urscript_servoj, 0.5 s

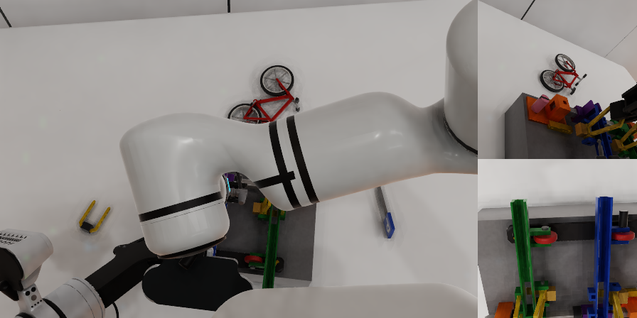R joints 97 112 -151 -71 61 79 -67, 343 44 127, 39 -5 -92, 21 98 3, 8. L joints 22 -104 -65 -102 -89 34 -142, 291 96 109, 60 -65 -47, -33 -73 60, 5. Camera 87 33 753, 42 -4 -91, -10 -100 0
servoj([1.6958, 1.9507, -2.6267, -1.2371, 1.0701, 1.3757, -1.1721]) # right
rq_move(222) # right
servoj([0.3823, -1.8121, -1.1276, -1.7724, -1.5528, 0.5956, -2.4703]) # left
rq_move(235) # left

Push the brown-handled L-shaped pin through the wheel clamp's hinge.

rq_move(255) # right
servoj([0.4230, -1.9284, -1.1198, -1.6533, -1.6700, 0.5850, -2.3232]) # left
rq_move(255) # left
